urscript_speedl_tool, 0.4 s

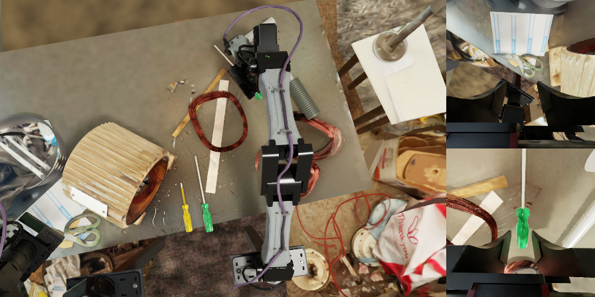R 83 899 313, -24 94 25, 75 1 66, 48. L -430 778 -128, -27 93 24, 67 0 75, 73. Camera 923, 0 99 14, 100 0 0

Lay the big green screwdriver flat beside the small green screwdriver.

speedl(in_tool([0.000, 0.000, 0.000, 0.00, 0.00, -0.01]), a=5) # right
rq_move(113) # right
speedl(in_tool([0.000, 0.000, 0.000, 0.00, 0.00, 0.00]), a=5) # left
rq_move(39) # left
